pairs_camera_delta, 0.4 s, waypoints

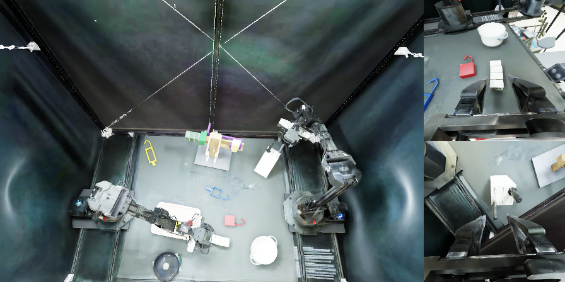R 362 8 1181, -25 69 68, -84 -50 20, 48. L 8 447 1084, 82 43 38, -25 87 -43, 48. Camera 1227, 3 -44 -90

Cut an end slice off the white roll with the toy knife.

R: position x=+2 y=+6 z=+10 rotation rx=-2.2 ry=-0.4 rz=+0.1 grip=-1 | L: position x=+1 y=-3 z=+1 rotation rx=+0.2 ry=+0.1 rz=-0.3 grip=+1
